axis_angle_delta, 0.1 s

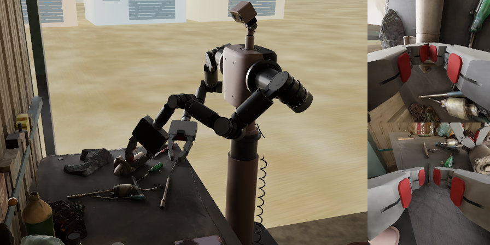R 343 -46 25, 40 83 -38, 90 -43 0, 26. L 576 16 54, 42 -40 -82, -59 56 -58, 11. Base. Camera 752 1659 856, -24 -91 -34, -97 26 0

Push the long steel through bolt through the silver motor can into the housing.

right position: -0.1 0.0 -0.3; rotation: 0.98 -0.09 -0.19 0.3; gripper: 2.4
left position: 0.0 0.0 0.0; gripper: 1.1
base: 0.0 0.0 0.0
